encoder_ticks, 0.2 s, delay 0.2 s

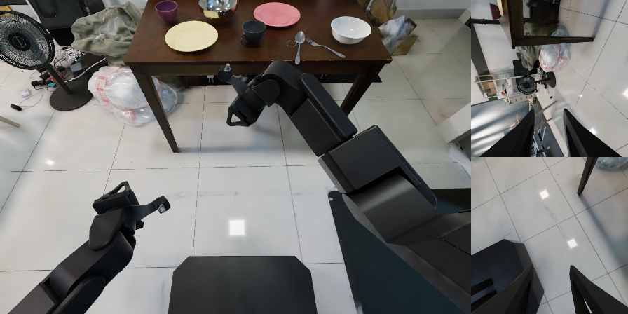R joints -36 6 33 -73 -39 32 76, 595 29 107, 13 52 -84, 90 -43 -12, 40. L joints -23 -35 -19 115 -48 -8 -46, 407 296 57, 85 25 -46, -44 -14 -89, 31. Torso joints 60. Base. Camera 218 26 548, 50 0 -87, 0 -100 0
1634,2111,2423,1220,1604,2411,2915,40,1781,1646,1828,3355,1500,1957,1525,31,60,0,0,2048

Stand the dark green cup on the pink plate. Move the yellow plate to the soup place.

1634,2111,2423,1221,1604,2411,2915,40,1781,1646,1828,3355,1500,1957,1525,32,60,20,-2,2046
